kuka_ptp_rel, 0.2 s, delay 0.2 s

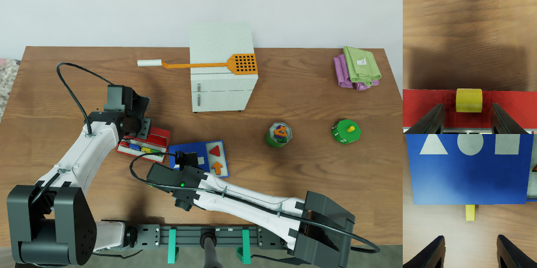R joints 69 103 73 -55 11 59, 157 56 94, 20 1 -98, 14 -99 2, 40. L joints -3 91 56 -34 5 11, 348 224 96, 36 -10 -93, -25 -97 1, 37. Camera 67 33 794, 34 -1 -94, 0 -100 1

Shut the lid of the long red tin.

L: PTP_REL {A1 -0.12, A2 0.35, A3 0.09, A4 0.28, A5 -0.04, A6 -0.12}
L: GRIP(38.3)
